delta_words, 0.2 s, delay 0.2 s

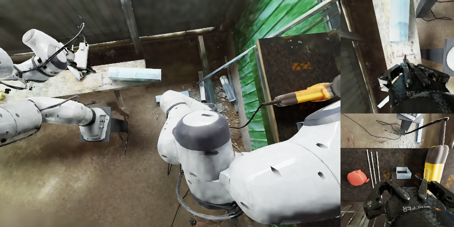R 549 485 9, 0 100 0, -15 0 99, 78. L -494 842 382, 22 97 -1, -1 0 -100, 6. Camera 936, 1 99 13, 100 -1 0

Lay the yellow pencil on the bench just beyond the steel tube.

R left 1 up 30 away 2 tipaway 0 close 1 L right 60 down 1 away 24 ccw 1 close 6
